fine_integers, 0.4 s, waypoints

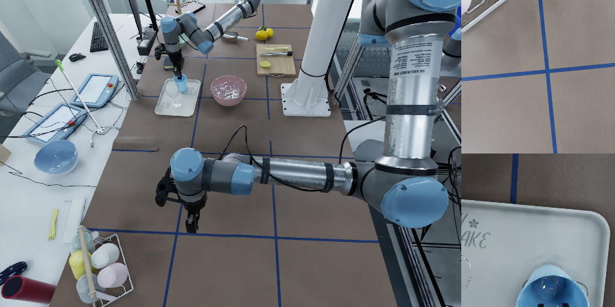R 714 -69 102, 0 0 -100, 5 -100 0, 21. L 494 806 232, 3 1 -100, -8 -100 -1, 88. Camera 366 1113 1017, 3 -58 -82, -100 -4 -1
71404,-6937,10220,31371,707,-63,2132,49377,80615,23167,-31283,1269,-451,8760

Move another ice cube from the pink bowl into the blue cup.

71217,-6790,7687,31357,710,-90,0,49380,80611,23170,-31283,1270,-452,8760
